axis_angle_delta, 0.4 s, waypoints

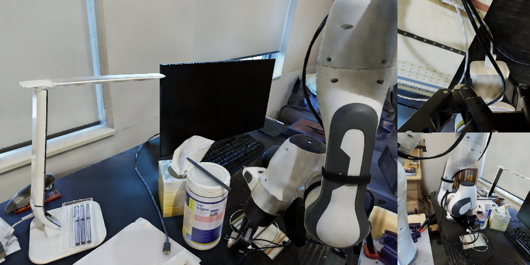R 401 79 18, 26 6 -96, -23 97 0, 42. Camera 238 546 575, 51 -73 -46, -79 -60 8

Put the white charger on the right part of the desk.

position: -1.3 -0.5 4.9; rotation: -0.84 0.52 -0.15 0.5; gripper: 0.2
